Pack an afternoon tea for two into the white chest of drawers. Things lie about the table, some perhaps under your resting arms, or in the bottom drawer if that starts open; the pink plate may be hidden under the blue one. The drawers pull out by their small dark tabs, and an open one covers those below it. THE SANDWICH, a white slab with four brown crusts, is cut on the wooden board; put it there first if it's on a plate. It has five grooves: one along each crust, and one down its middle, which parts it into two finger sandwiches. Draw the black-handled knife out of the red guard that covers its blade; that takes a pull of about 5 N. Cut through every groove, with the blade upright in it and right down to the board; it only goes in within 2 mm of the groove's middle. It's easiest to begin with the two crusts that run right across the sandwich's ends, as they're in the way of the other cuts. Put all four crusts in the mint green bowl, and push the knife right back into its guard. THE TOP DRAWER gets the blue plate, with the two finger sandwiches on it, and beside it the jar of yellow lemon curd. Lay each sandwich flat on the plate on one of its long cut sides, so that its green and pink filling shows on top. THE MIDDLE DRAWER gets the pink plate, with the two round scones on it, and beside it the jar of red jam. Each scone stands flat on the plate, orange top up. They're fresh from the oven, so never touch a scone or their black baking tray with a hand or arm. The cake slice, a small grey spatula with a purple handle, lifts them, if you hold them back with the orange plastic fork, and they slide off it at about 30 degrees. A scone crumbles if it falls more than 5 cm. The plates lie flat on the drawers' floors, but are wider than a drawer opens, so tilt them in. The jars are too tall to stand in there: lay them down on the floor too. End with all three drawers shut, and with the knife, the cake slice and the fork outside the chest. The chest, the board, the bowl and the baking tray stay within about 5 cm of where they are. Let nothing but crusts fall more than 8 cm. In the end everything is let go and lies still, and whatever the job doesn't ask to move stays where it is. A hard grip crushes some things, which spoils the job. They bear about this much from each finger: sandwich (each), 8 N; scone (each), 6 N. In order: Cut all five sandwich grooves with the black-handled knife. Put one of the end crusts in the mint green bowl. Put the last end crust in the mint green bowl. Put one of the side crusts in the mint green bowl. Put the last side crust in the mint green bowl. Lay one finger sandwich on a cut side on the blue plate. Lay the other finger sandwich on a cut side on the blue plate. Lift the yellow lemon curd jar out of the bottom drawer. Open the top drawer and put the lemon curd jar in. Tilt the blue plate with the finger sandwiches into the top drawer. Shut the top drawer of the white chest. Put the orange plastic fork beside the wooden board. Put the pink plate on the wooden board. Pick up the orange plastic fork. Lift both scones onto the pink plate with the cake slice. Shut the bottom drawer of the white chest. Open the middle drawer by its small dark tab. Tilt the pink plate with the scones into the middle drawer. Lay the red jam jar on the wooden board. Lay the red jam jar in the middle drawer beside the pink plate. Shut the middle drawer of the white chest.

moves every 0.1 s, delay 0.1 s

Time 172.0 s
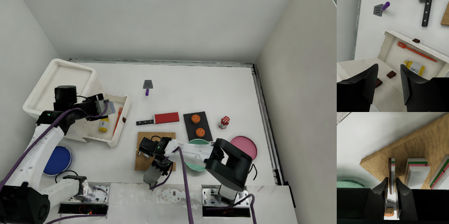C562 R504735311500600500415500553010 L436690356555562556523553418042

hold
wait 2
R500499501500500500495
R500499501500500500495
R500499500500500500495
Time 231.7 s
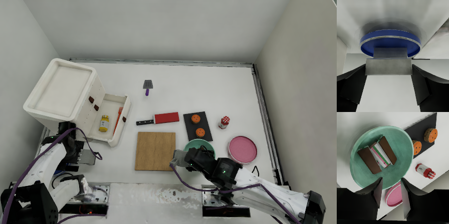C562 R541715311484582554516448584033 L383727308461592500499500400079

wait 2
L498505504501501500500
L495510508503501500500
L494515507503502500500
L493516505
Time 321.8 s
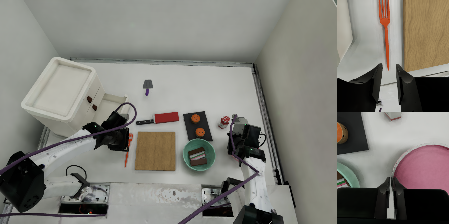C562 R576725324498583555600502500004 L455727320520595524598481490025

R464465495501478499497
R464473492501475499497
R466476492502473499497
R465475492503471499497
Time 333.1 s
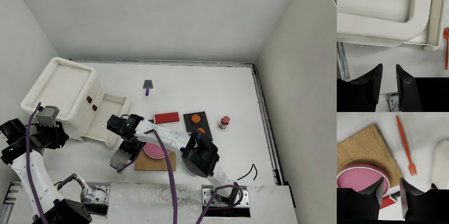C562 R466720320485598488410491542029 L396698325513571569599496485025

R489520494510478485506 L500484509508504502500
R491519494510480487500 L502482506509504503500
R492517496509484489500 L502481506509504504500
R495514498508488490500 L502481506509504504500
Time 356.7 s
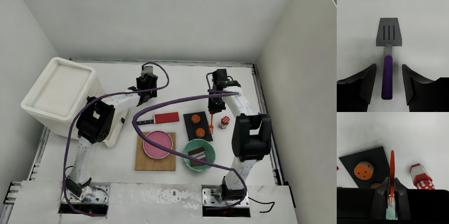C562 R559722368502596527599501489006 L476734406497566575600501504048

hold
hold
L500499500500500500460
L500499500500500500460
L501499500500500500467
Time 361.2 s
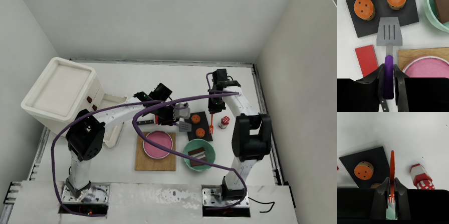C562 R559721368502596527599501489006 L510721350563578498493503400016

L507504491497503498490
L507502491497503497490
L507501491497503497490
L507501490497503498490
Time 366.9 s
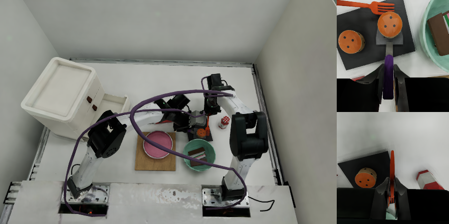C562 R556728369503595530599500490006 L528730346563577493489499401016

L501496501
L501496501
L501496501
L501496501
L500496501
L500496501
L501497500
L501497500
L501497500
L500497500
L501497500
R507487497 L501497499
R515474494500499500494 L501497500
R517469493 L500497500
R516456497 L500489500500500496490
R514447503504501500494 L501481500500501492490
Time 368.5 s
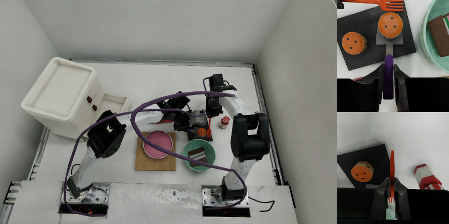C562 R558726365502597526600500490006 L529729347565576494489501401016

R503456521504500500494 L498478498499501491490
R496470534503500499494 L494482495498500492490
R491487542 L489490496496500495490
R492502531 L489502496495499499490
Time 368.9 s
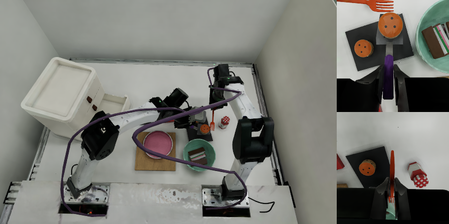C562 R559713372502595531599501490006 L530719347572569495488505401016

R491509528498500499494 L487502497495497500490
R488503531500499500494 L485499496495495502490
R486497544504500500494 L483491496496494501490
R489509535504500500494 L476482494497488500490
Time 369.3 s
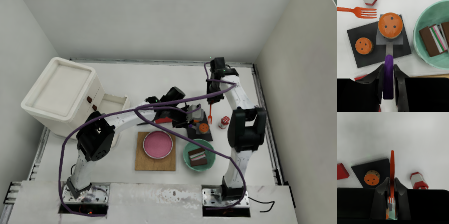C562 R557716379502596528600500491006 L529717346573568495490503401016

R493524517500500499494 L468481488497483501490
R497523504 L461486485497479503490
R499516505 L462488486498477503490
R499509508 L464496489499476503490
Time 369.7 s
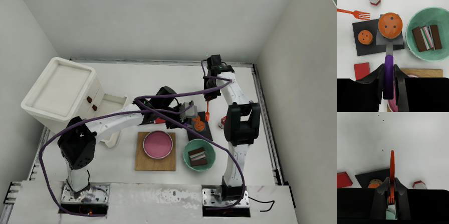C562 R555719385502596528600501492006 L520705342576565504503502400016

R498505508503501500494 L464505490498476503490
R498505508503501500494 L464514489498476503490
R499505507 L465520488498476503490
R499503507 L465524487498476503490
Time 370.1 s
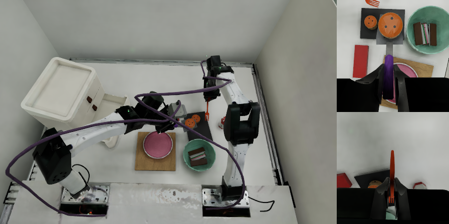C562 R555720385502596528600501492006 L510700338575564517521501402016

R499503505 L466525488499476503490
R499503503 L465527489499476503490
R500502501 L464529489499476504490
L462530489499475504490
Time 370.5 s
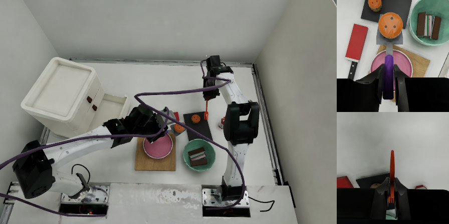C562 R554721387501595531600501492006 L499704331570565531542499409016

L461531489498475504490
R502499499 L461531489498475505490
R502499499 L463529491498477505490
L468526493499480505490
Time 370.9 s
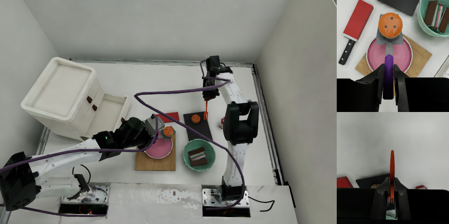C562 R554722387502595530600501491006 L489708326564565541556498417016

L472524495499483506490
L475522495499485506490
L477522496499487507490
L477524495499488507490
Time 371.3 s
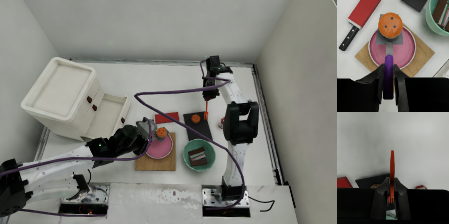C562 R554722387502595530600501491006 L483710323558564550568496426016

L477525495499490508490
L478525495498491509490
L481525495498493509490
L483525494498494509490
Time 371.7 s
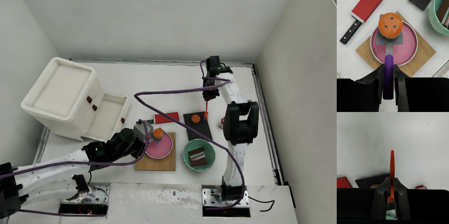C562 R554722387502595530600501491006 L480710321556564553571495430016

L484526493498495510490
L485525494498496510490
L486523497499496510490
L486522499499496509490
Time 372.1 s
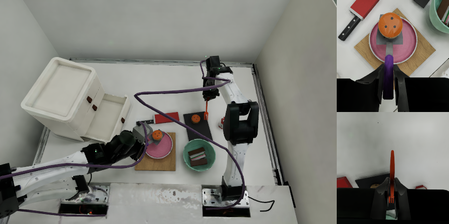C562 R554722387502595530600501491006 L479711319555564553572495431016

L486522500499496509490
L486522500499496509490
L486522500499496509490
L488520500499497509490
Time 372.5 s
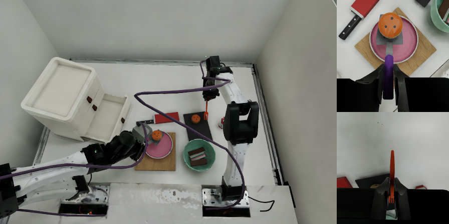C562 R554722387502595530600501491006 L479711319554565553573495432016

L491515500499498507490
L495509500499499504490
L498504500
hold
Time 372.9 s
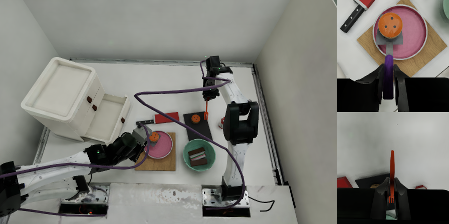C562 R554722387502595530600501491006 L476716319548569554575500434016

hold
hold
L501504500497500502490
L500509500494500505490
L500512501491500507490
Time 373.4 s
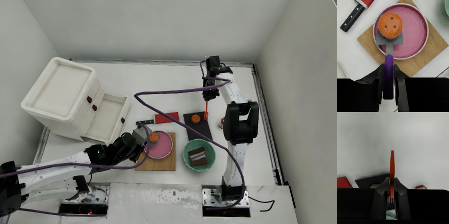C562 R554722387502595530600501491006 L475718319547570554575501434016

L502508503489500507490
L507500506489500505490
L508497508490499503490
L505498506491499504490
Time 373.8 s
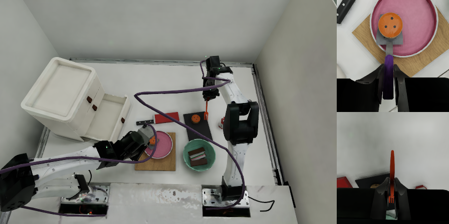C562 R554722387502595530600501491006 L475723319539579547575502434016

L503498503491500504490
L500498502491500504490
L499499501491500504490
L499500500491500505490
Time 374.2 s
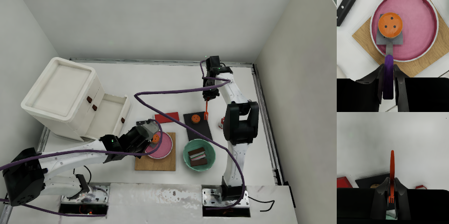C562 R554722387502595530600501491006 L477722321536583543576501435016

L500500500492500505490
L499500500493500504490
L498500500495500502490
L497500499495500501490
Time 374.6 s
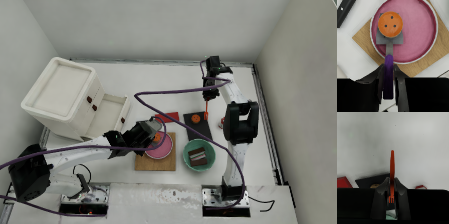C562 R554722387502595530600501491006 L478722322533585541576502435016

L497500499496500501490
L491502493492500505490
L485504488489501509490
L485504488487501510490
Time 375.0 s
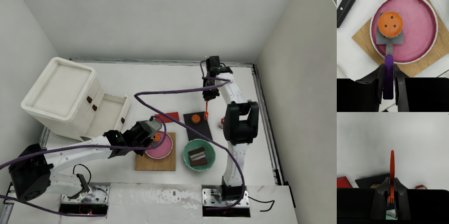C562 R554722387502595530600501491006 L478722322533586540576501435016

L484504487486500511490
L486503488486500510490
L486503488487500510490
L486502488487500510490
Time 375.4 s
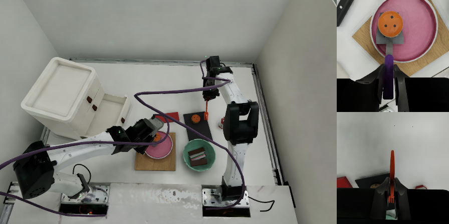C562 R554722387502595530600501491006 L479721323529589536576501435016

L486502488487500510490
L486501489487500509490
L487500489487500509490
L487499489487500509490
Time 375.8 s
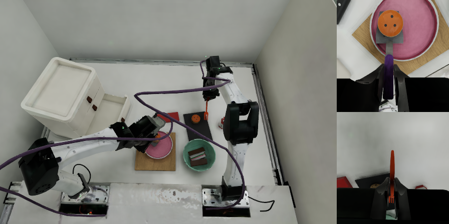C562 R554722387502595530600501491006 L479720323525591531576501435016

L487499489487500509490
L486499488487500509490
L485498487486500509490
L484498486486500510490
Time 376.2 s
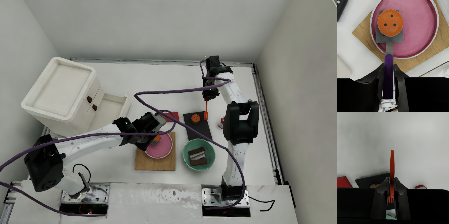C562 R554722387502595530600501491006 L479719323522594528576501435016

L484498485486500510490
L484497485487500509490
L484496485487500509490
L485495486487500508490
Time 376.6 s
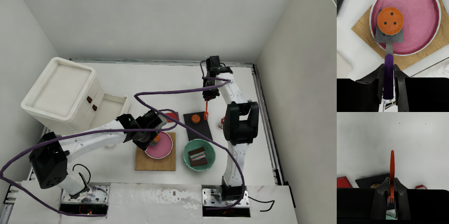C562 R554722387502595530600501491006 L478718322516596522576502435016

L487494488487500508490
L489492490489500506490
L491490492491500504490
L492491492492500503490
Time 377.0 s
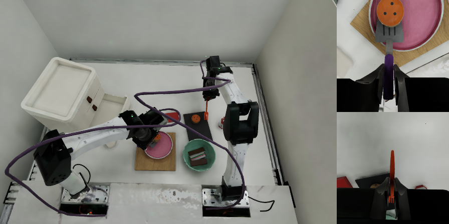C562 R554722387502595530600501491006 L477717321512598516576502435016

L493492494493500502490
L495494496495500501490
L496494497495500500490
L497494497496500500490
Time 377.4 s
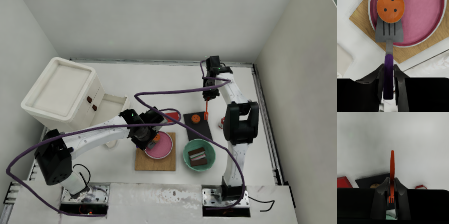C562 R554722387502595530600501491006 L476716320510599514576502435016

L497494497496500500490
L498495498497500500490
L499497499
hold
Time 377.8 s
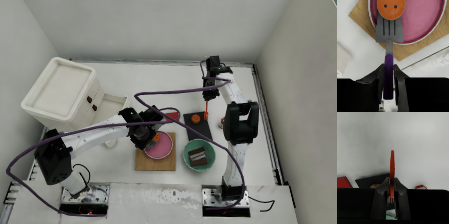C562 R554722387502595530600501491006 L475715320509599511577500436016

hold
hold
hold
hold
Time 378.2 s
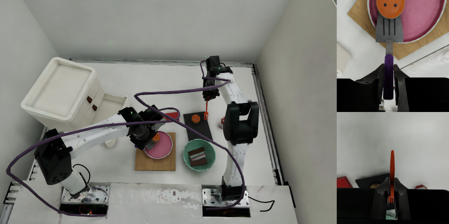C562 R554722387502595530600501491006 L475715319509599510576499435016

hold
L498497497
L495494493502500498490
L492491490504500497490
L490489488506499495490
L487483486509499493490
L487480486512499492490
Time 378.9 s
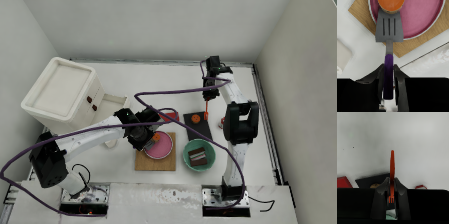C562 R554722387502595530600501491006 L473713318512599512576499435016

L490481486512501492490
L492484486510502493490
L503486502507507494490
L513486517504512496490
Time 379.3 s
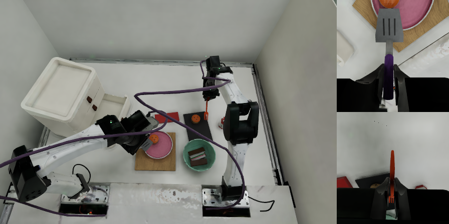C562 R554722387502595530600501491006 L470706314520596519575498433016

L519487525503515497490
L527490533504518495490
L527498534504520494490
L526504532504520493490
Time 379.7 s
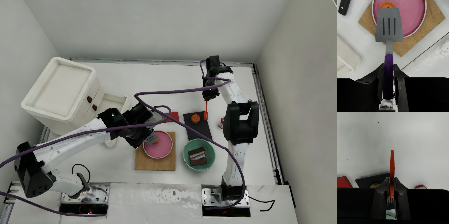C562 R554722387502595530600501491006 L474702319524595520567498426016

L530506536504522492490
L532505539505524491490
L530502534505521491490
L530502534504522491490
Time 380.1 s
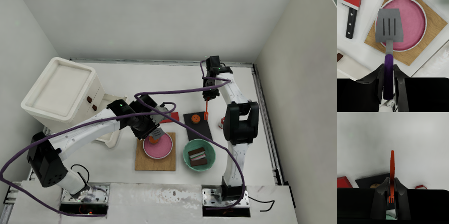C562 R554722387502595530600501491006 L479705329530594515553497415016

L531503534504523491490
L528501530503520492490
L528504531503521492490
L528505530502523493490
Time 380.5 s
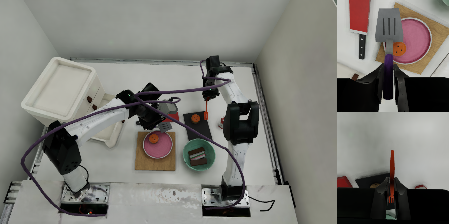C562 R554722387502595530600501491006 L487708341537592510534496406016

L525502526502520493490
L524505526501521494490
L522507524499523494490
L520504519499520495490
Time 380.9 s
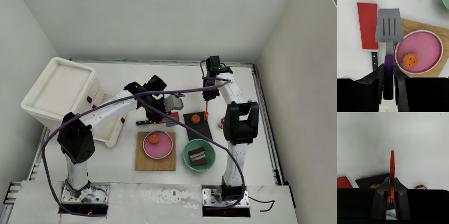C562 R554722387502595530600501491006 L493710350542591506520498402016

L521505521499519494490
L520505520499519494490
L524502523500518493490
L523509522501515493490
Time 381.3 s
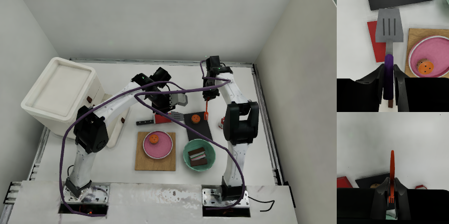C562 R554722387502595530600501491006 L501712361546589499500499400016

L517515514501510494490
L514516509501508495490
L513511507501505494490
L511510506501503495490
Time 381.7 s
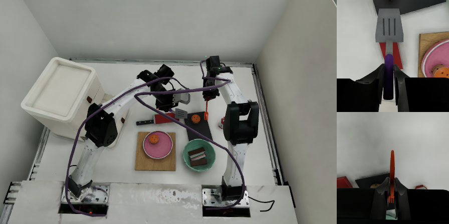C562 R554722387502595530600501491006 L505717367548588496491501400016

L508508503500502495490
L506508500499501496490
L504511497498501497490
L503514495497501498490
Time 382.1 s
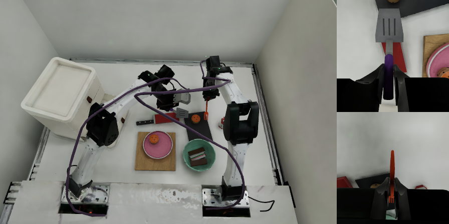C562 R554722387502595530600501491006 L506719369550587497490503401016

L502515493496500498490
L502514494496500498490
L502513494497500498490
L503509495497500498490
